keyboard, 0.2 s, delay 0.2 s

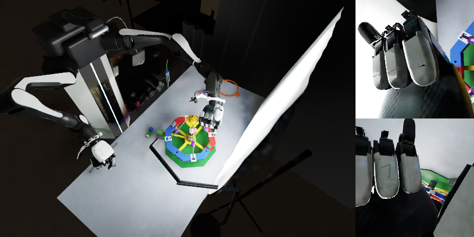R -393 953 341, -1 99 13, -78 -9 62, 84, tips 36 122 70, 37 13 77, 23 74 8, 39 72 -5, 53 72 -17. L 149 654 388, 28 -47 -84, -12 85 -52, 40, tips 29 -105 73, 31 -40 76, 20 -74 9, 32 -73 -5, 47 -73 -20. Camera 1024, 0 84 54, 100 0 0

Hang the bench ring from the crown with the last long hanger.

R> a12 f4 k1 z10 thumb 0 1 0 index 0 -1 0 L> z6
